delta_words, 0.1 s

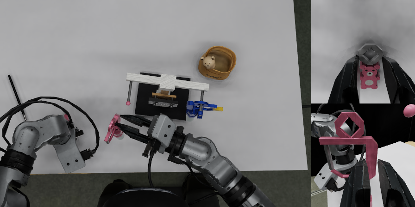R -69 843 118, -93 1 37, 37 11 92, 13. L -214 1012 105, -1 100 2, -93 0 -38, 27. Camera 1028, 0 98 18, 100 0 0

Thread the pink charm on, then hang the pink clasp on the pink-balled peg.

R left 2 up 1 near 1 tipnear 1 tipleft 1 close 13 L right 1 down 2 near 3 tipaway 0 close 27
